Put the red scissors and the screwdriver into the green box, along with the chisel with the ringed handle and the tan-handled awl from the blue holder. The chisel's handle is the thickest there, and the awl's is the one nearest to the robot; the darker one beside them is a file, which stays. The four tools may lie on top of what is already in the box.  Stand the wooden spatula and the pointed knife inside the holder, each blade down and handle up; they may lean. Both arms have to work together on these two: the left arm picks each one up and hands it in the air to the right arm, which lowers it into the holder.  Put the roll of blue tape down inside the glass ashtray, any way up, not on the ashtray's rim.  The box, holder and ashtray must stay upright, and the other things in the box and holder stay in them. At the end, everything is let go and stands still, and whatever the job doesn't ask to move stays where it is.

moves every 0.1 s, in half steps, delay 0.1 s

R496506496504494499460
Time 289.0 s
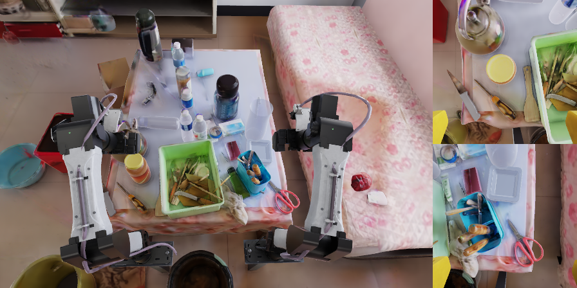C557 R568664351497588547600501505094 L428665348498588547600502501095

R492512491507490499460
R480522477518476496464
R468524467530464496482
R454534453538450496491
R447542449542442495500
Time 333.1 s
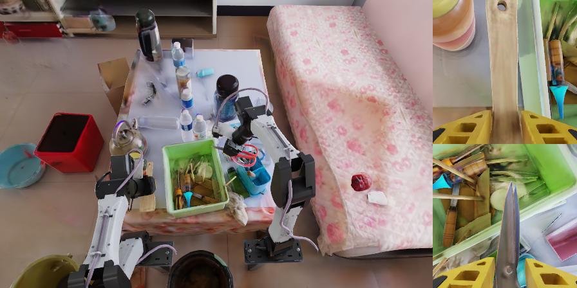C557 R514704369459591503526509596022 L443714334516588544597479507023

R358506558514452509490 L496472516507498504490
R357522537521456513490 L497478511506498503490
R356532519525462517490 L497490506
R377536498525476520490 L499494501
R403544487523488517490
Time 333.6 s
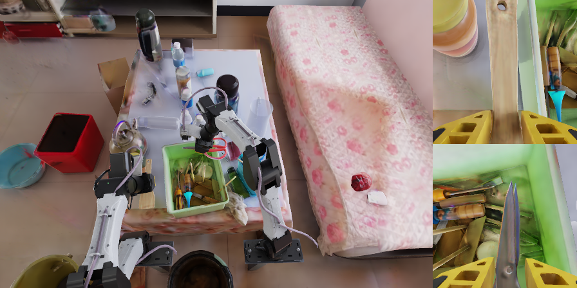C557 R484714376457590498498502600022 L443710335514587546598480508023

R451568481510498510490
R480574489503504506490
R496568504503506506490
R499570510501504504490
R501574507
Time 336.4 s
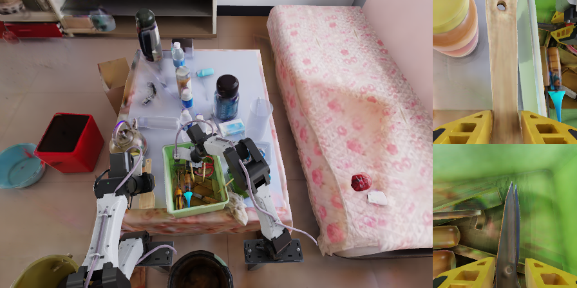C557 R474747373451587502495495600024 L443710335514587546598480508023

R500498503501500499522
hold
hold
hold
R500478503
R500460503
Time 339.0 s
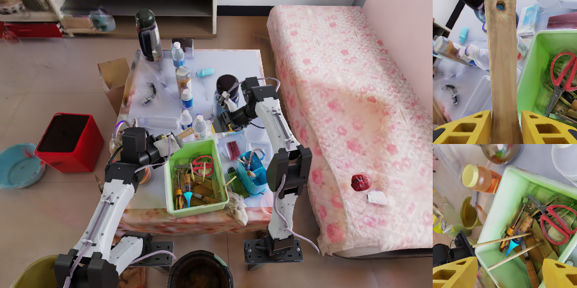C557 R507682375427568498560566545049 L464683361539556573547556432023

R499420487435574516500 L507502504
R493420484435572516500 L507502504
R492426483433572515500 L506504503
R489432486435570514500 L504504501
R482440484443562514500
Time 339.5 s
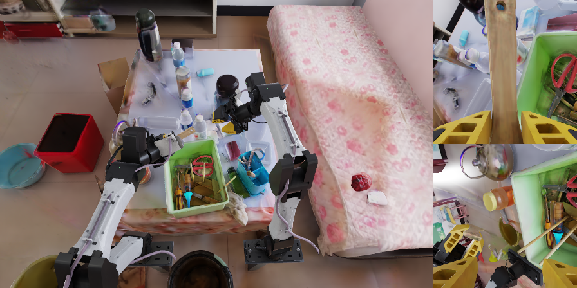C557 R507673374424565504564575485049 L465682361540555573546557432023

R473448484450556512500
R451474476465540510500
R435504468472526505500
R442522470479518501500
R456524476484512498500
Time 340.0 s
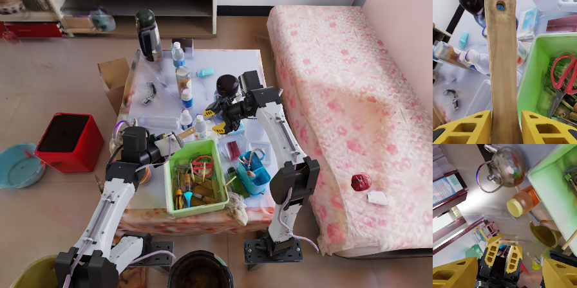C557 R498669373421561510550573453049 L465682361541555573546557432023

R480510483490510496500
R493494484496508499500
R502490487500506500500
R502490487
R500488486
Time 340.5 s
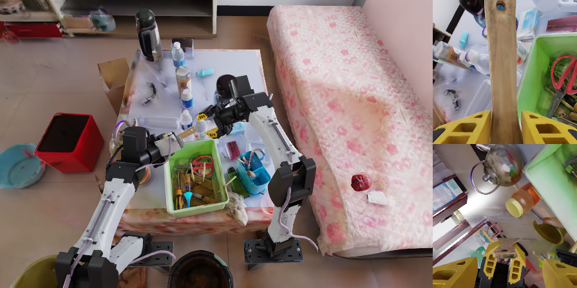C557 R494673372422562509549569446049 L465682361541555573546557432023

R502486487
R500488489
R499494493
hold
R500506500
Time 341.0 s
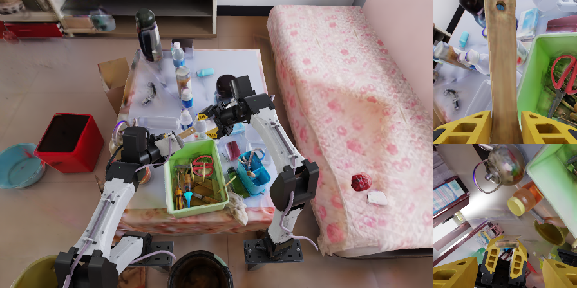C557 R494671370422562511548570447049 L465682361541555573546557432023

hold
hold
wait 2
R484508498
R469514497
R452524491
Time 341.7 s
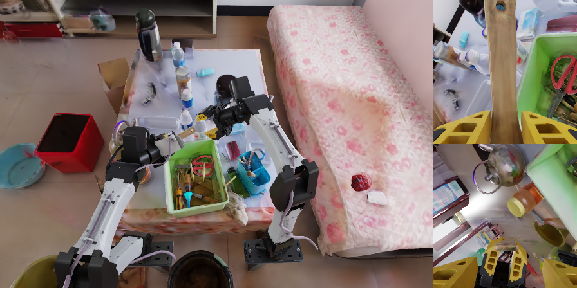C557 R492672371422561511548571448049 L465682361541555573546557432023

R445528490
R452528491494504497500
R460526494493504496500
R479520498493504496500
R490518504496504496500
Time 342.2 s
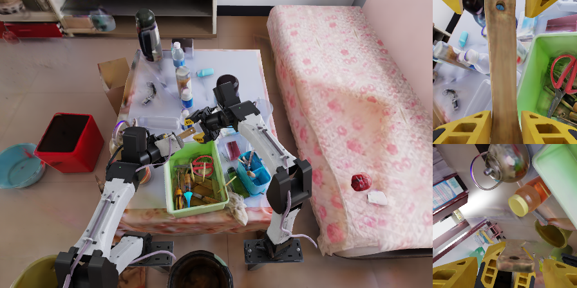C557 R482675368422561511549571449049 L465683361541555573546557432023

R499516507496504496500
R499516507
R499516504
R499514504
R497514503
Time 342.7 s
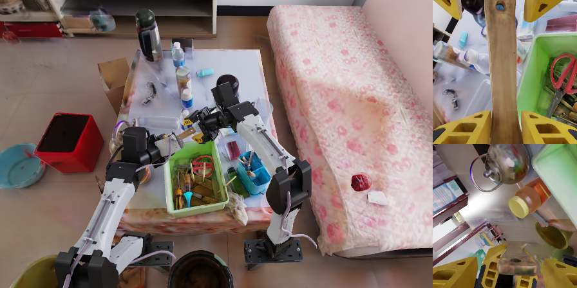C557 R482675368422562512549570448049 L465683361541555573546557432023

R497514503
R497512503
R499506501
hold
hold
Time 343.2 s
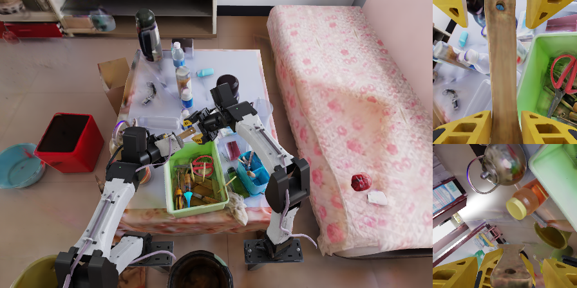C557 R481677369423563511549569447049 L465683361541555573546557432023

hold
R500498500501500501460
R500498500501500501460
R500498500501500501471
R500498500501500501476
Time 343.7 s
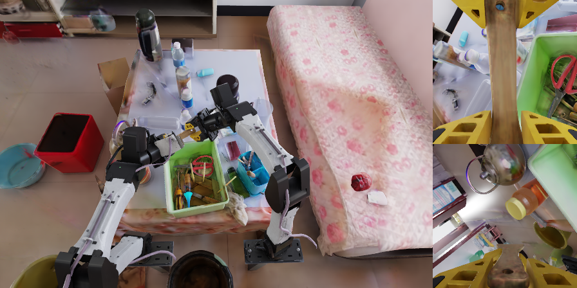C557 R481677369423563511549569447024 L465683361540555573546557432023

R500498500501500501476
R500498500501500501476
hold
hold
hold
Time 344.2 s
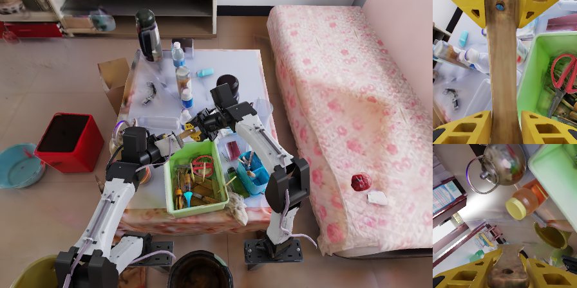C557 R481678369423563511549569447024 L465683361540555573546557432023

hold
hold
R501496499
R501496499
R501496499
R501496499
R501496499
R501496499
hold
R501496499
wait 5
L500498500500502500535
L500498500500500500535
L499498501500500500525
L496498501
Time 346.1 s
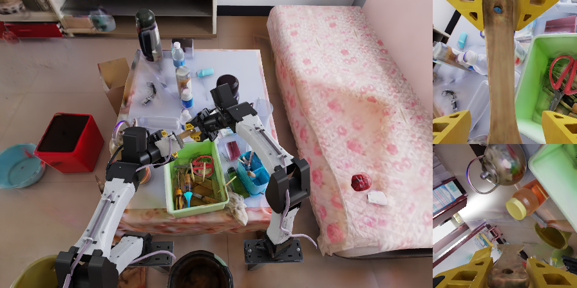C557 R481677369423563511549569447024 L466683361541555573546557431056

L496498501
L496498501
L489488489
L482478476
R513502513 L472454457
R527506527 L464432446510500499500
R549498533504496499490 L451438447507490496500
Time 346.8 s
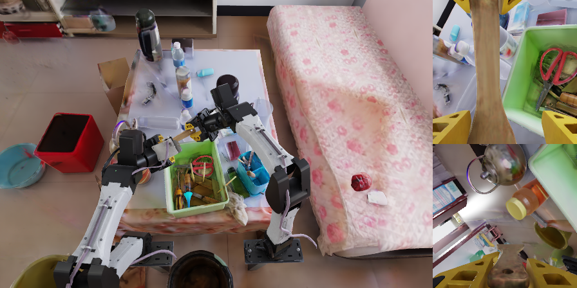C557 R482678369423563511549569447024 L462683355540559570546553429056

R566486539510494499490 L442454453500482494500
R578454522525488495490 L427494463487464490500
R586432502535482490490 L415522474479450487500
R596410481547476485490 L405542478472438483500
R603384471560474483490 L397560478463430480500
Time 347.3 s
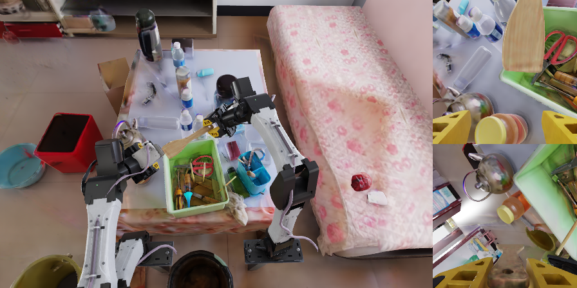C557 R499673370428568512554567449024 L448680345529563572563544436056

R609382463574470475490 L393574477459424478500
R612398460578470465490 L393586477456422478500
R615434457577468452490 L394590475453422478500
R615458460575468443490 L393594474453420478500
R615484457571466433490 L391594472453420478500
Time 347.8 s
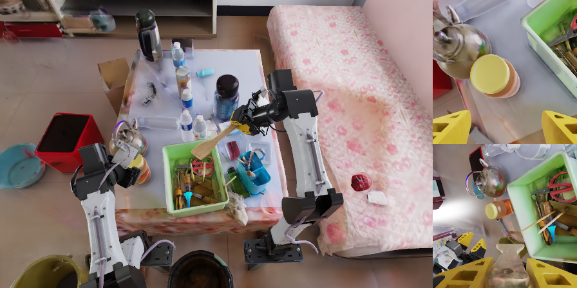C557 R522653360437572529571569485024 L428693342507579561591520464056

R614502450564466426490 L394592470453420481500
R612530446551462421490 L396592468453420481500
R611544447544460417490 L396588468455420483500
R595568454535456421490 L393580471458420486500
R581582460529454427490 L390572477459422490500
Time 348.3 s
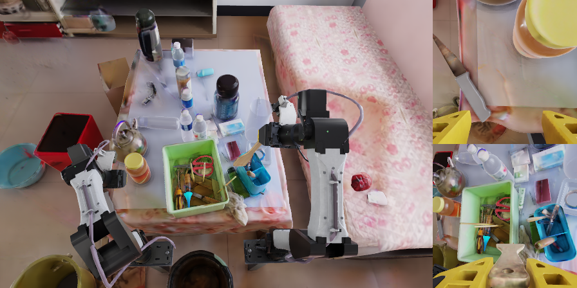C557 R544653346462578550592531522024 L410713337498595532600499509056

R552588479519462445490 L394574481463426491500
R533590493510470462490 L401582482466432494500
R517578503503482477490 L428586487477450500500
R511564506497490486490 L451584493486468506500
R508538506496496493490 L472568491491482506500
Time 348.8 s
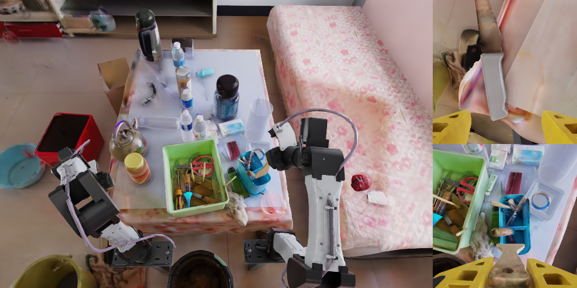C557 R552668342473580554591502542024 L393731335499599510588496547056

R507522504496498496490 L492564480489488500500
R506512506 L497546475489492500500
R506510506 L496528479490492501500
R507510507 L494516480493494501500
R506510509 L493514482493494501500
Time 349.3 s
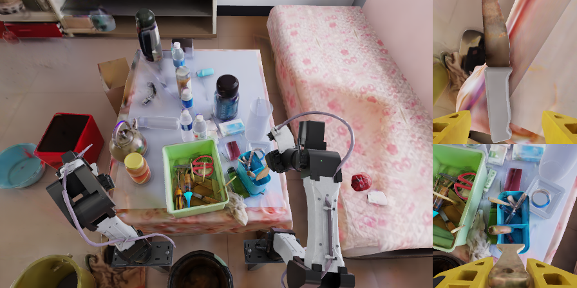C557 R552671342474580553590501543024 L392738336498600509586497551056

R504510507 L494514483493494501500
R503510506 L494514483493494501500
R501508504 L496514484493496501500
R501504501 L497508489
L497504494
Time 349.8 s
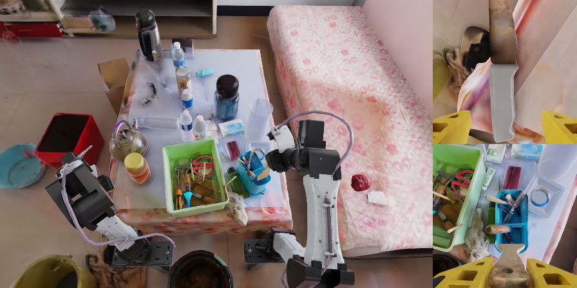C557 R553672342474581552590501543024 L391740334497600506585499553056

hold
hold
hold
hold
R500510500 L500518500
R499522499 L499538501
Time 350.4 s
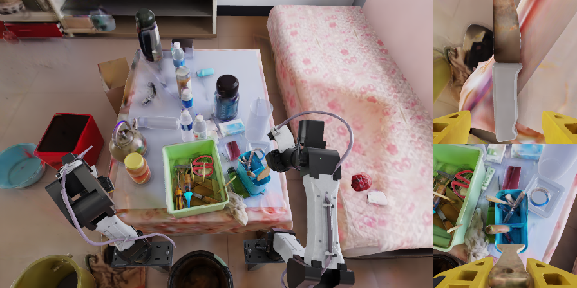C557 R553672342475581552590501543024 L391740333496600506585500553056

R497536497 L501556499
R497542497 L503562497
R496554496 L503552497
R496564496 L503542497
R496570496 L501522499
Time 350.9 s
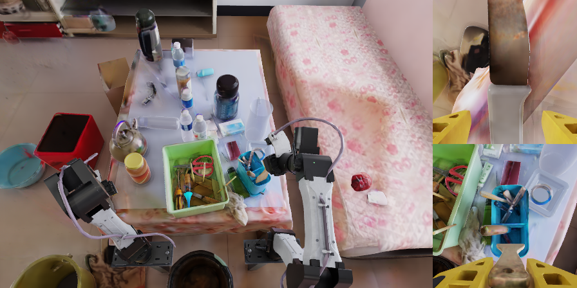C557 R553683344475581552590500543024 L390751334496600506585500553056

R496570496 L501508499
R496558496
R494546494
R494522497
R494504497
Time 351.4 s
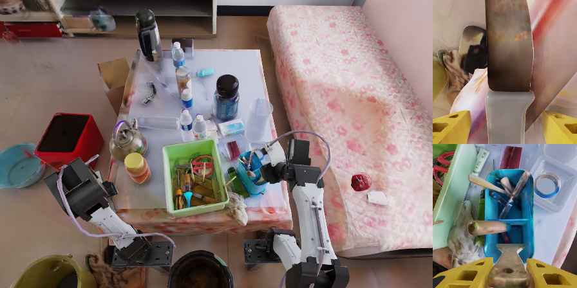C557 R553697344475582552591501542024 L390753334497600506585500553056

R494494497
R494492497
R494492497
R493494499
R496496499
R497498500
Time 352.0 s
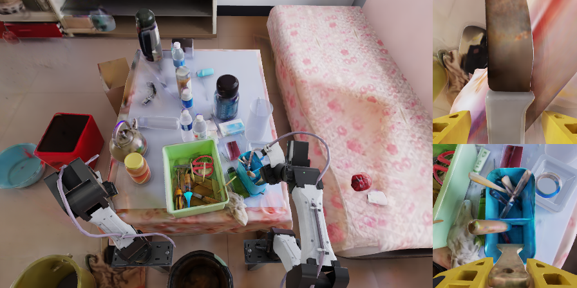C557 R553697343475582552590500543024 L390753334497600506585500553056

hold
hold
R499504499
R499510501
R500514500
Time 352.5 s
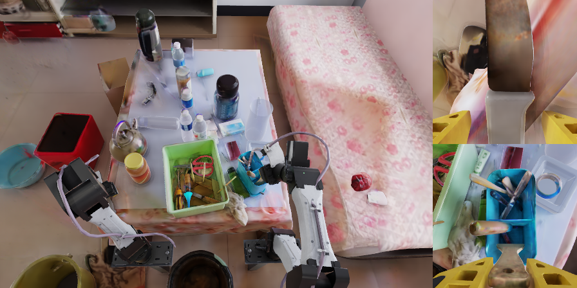C557 R552697343475581553591500542024 L390753334497600506585500553056

R500516500
R499518499
R500516500
R499516499
R500516500
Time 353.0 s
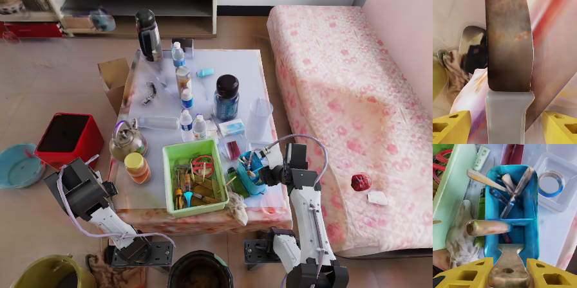C557 R552700343475581553591501543024 L390753334497600506585500553056

R500514500
R500516500
R500516500
R499516499
R500516500
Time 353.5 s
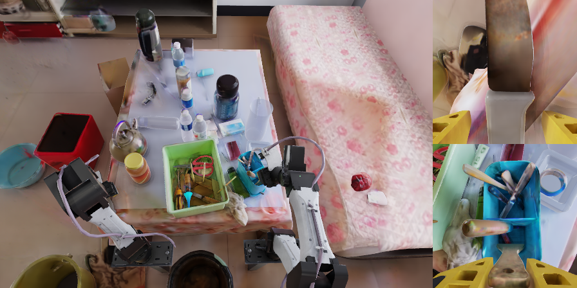C557 R552703344475581553591501543024 L390753334497600506585500553056

R500520497
R500500500500500500490
R500500500500500500490
hold
hold
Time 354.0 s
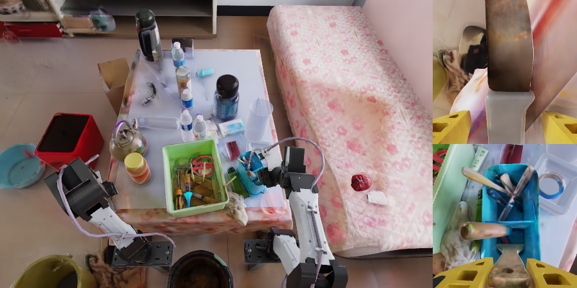C557 R552703344475580555591500542024 L390753334497600506585500553056

R500500500500500500520 L501502499500500500460
R500500500500500500520 L501502499500500500460
R500500500500500500517 L501502499500500500466
L504502499501502499470
L504502499501502499470
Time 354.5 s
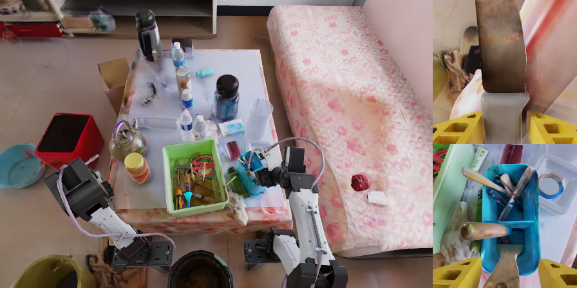C557 R552703344475580555591500542043 L390753334496600506585500553032

L504502499501502499470
R503484494 L506482497
R506466489 L506464497
R510432485 L513424502501496496490
R513396490508498500500 L514386511504492496490
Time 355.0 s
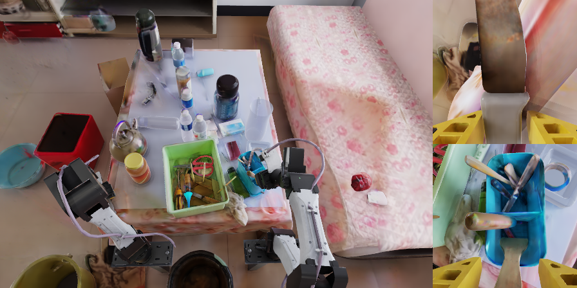C557 R552703341475582551591502542043 L392752331499600503585499553032

R497382497513498504500 L525358543513476490490
R479386498511494509500 L541346567520462483490
R436394507508494520500 L569350575521450473490
R401398516505496531500 L586356576520444466490
R377404520498500541500 L594356578520438463490
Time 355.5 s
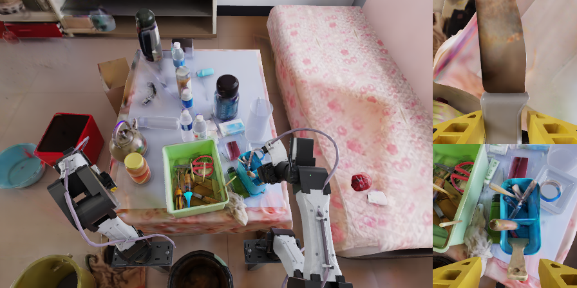C557 R547683339470579554589503545043 L403729332515599499572490569032

R374412523491506545500 L600356579520436461490
R370414527490510547500 L605356579520434458490
R370414527490510549500 L611356576517434455490
R370418530488512548500 L617360573516434451490
R368420529487512547500 L621362572516432448490
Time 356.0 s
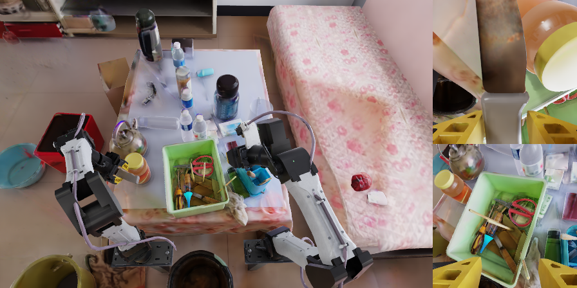C557 R518668344447569549582529549043 L422707343536592512537474589032

R367420530487510547500 L624366569513434445490
R367426530486510545500 L625366565512436441490
R377444532487510538500 L613380557509444443490
R382458532488510534500 L600392545506452446490
R404490533491510523500 L579410529503464455490
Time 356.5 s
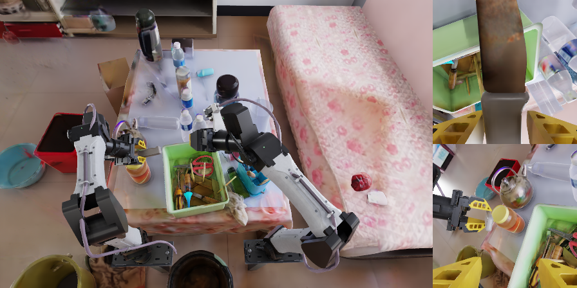C557 R488656349429554545570554547043 L442690356552579533493465593032

R421516533493508513500 L564426516502472462490
R445524529497508506500 L544446505502484473490
R460526525499508501500 L531460497502492482490
R480518517499506499500 L524470493504498487490
R493516513 L521472493506502492490
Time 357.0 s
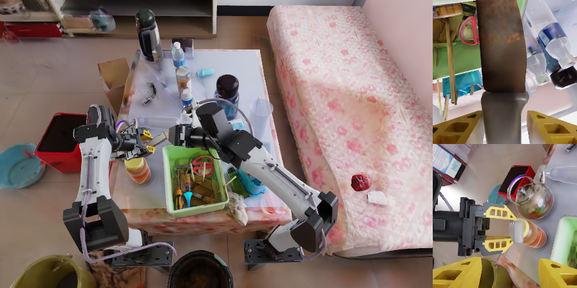C557 R473658353425549545566561544043 L449683360557571542472469591032

R497512511 L523472492507504493490
R499508510 L523472492509504494490
R499508510 L518476493509504494490
R499506507 L510484496504502496490
R500502506 L504496499
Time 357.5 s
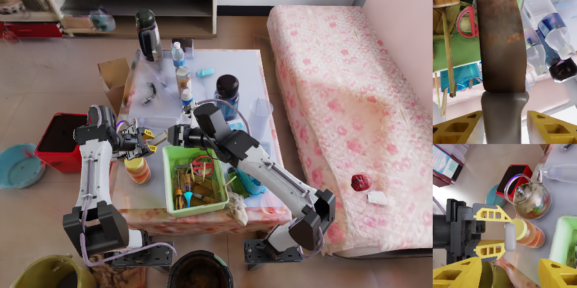C557 R473660354426550545567560542043 L452679359559568543472467590032

hold
hold
hold
hold
R500496500
R500496500
R500496500
R500496500
hold
R500496500
R500496500
R500496500
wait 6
R487506504
R473516510
R457530514
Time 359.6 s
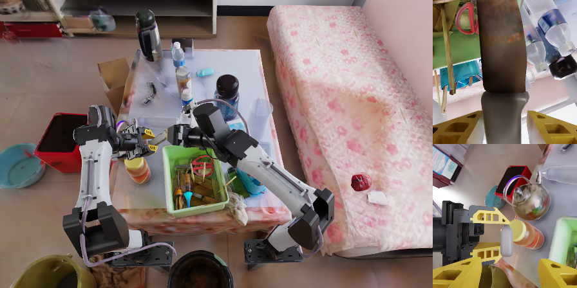C557 R472660355426549546567560543043 L452679359560568543472467590032

R449544514
R453542512
R462536510499500499500
R477520505
R489510500
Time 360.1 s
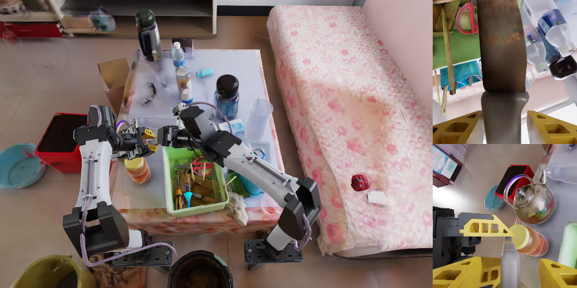C557 R463667358426549546567560543043 L452679359560568543472467590032

R496506499
R497506497
R496506496
R496506496
R497506497
R499506499
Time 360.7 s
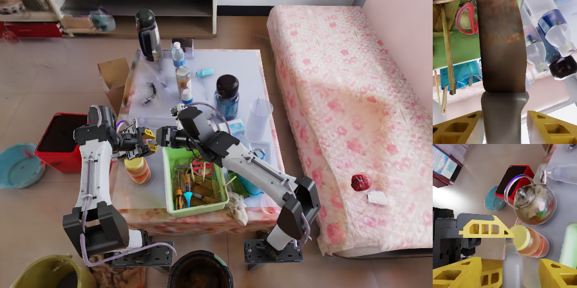C557 R463667358426549546567560543043 L452679359560568543472467590032

R500506500
R500506500
R500506500
R500504500
R500504500
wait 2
R500502500500500500460
R500502500500500500460
R500502500500500500479
R499502499500500500488
